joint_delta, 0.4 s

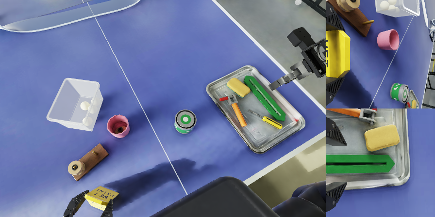R joints -88 -105 83 -100 -81 79 13, 300 -614 118, 18 0 -98, -1 -100 -1, 71. L joints -21 111 -88 -143 43 -22 11, 237 196 86, 58 -59 -56, -71 -70 0, 80. Camera 145 5 756, 39 -20 -90, -45 -89 0

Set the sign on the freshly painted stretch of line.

R500500500500500500500501 L460512653447593613380486
